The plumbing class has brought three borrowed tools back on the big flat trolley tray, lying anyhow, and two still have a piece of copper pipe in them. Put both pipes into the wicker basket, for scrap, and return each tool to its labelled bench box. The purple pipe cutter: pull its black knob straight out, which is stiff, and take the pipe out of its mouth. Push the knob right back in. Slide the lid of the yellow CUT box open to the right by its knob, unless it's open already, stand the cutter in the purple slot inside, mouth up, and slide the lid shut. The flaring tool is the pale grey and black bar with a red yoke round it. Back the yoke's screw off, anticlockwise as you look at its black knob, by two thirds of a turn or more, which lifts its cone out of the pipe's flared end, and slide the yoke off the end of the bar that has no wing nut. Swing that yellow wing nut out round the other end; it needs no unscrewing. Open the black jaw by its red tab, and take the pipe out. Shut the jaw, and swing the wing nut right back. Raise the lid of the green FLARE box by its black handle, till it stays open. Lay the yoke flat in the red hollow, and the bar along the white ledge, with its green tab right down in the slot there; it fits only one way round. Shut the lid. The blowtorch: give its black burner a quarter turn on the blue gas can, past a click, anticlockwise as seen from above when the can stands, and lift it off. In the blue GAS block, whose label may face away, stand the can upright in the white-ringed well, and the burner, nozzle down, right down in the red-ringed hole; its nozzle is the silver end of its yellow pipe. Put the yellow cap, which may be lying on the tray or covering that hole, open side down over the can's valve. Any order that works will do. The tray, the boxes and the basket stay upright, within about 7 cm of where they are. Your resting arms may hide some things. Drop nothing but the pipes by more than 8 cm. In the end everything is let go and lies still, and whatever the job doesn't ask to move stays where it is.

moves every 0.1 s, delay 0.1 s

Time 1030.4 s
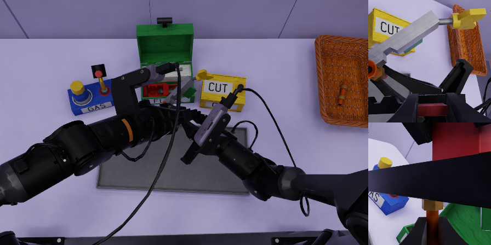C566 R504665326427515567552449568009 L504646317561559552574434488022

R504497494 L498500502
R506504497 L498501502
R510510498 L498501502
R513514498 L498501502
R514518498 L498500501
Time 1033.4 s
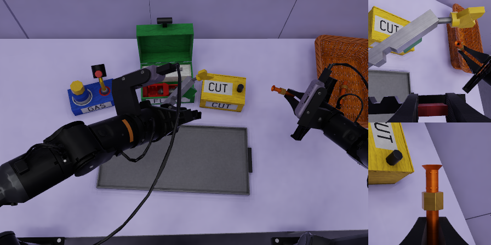C566 R574679346456547576534430563009 L504646316561560552574434488022

R531509511497502493491
R532509511497502493491
R535510513497503492491
R541510517497504491491
R532509512497503493491
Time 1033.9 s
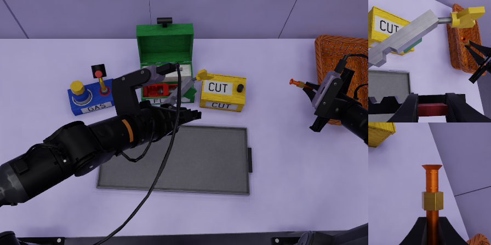C566 R588680353462551577529428563009 L504646316561560552574434488022

R533509512497503493491
R536510514497503492491
R542511517497504491491
R533509512497504493491
R533510512497504493491
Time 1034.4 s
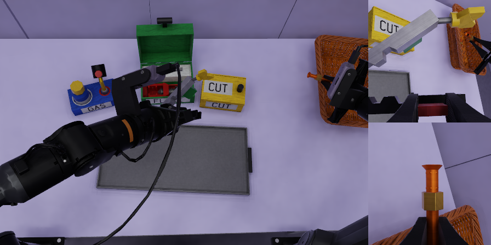C566 R601683359469555577525426563009 L504646316561560552574434488022

R536511514497504491491
R542511518497504490491
R534510513497504492491
R533511513497505491491
R536513515497505489491
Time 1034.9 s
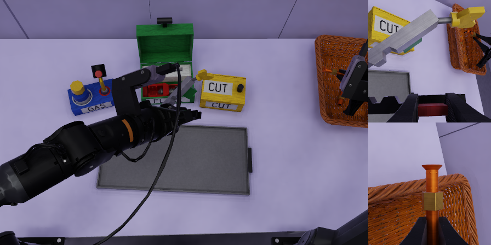C566 R614686366477559577520425563009 L504646316561560552574434488022

R541514519497506487491
R533511514497505490491
R530515514497506487491
R528518515497506485491
R527519516496506484491
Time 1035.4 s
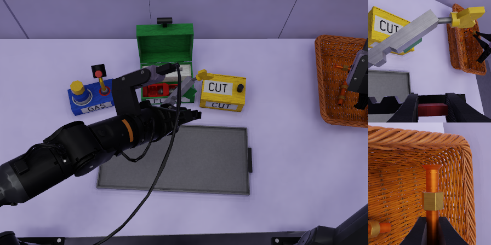C566 R626691372489563577513425564009 L504646316561560552574434488022

R518513512498505489491
R509512507499504493491
R505513505500503495491
R503515503499502496491
R502516501498502497491
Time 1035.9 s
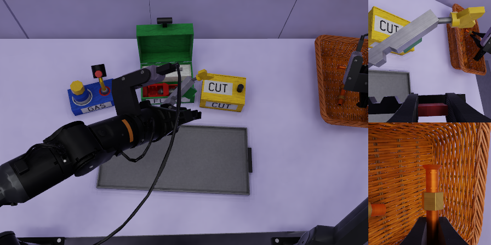C566 R631697376500565576506424565009 L504646316561560552574434488022

R502515500498502497491
R501513500498502497491
R501513499498502498491
R501513499498502498491
R500513499498502498491
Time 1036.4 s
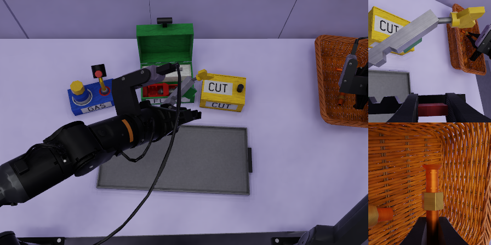C566 R632701377502565576505424565009 L504646316561560552574434488022

R500510498498502498491
R500507498
R500505498
R500505498
R500505498
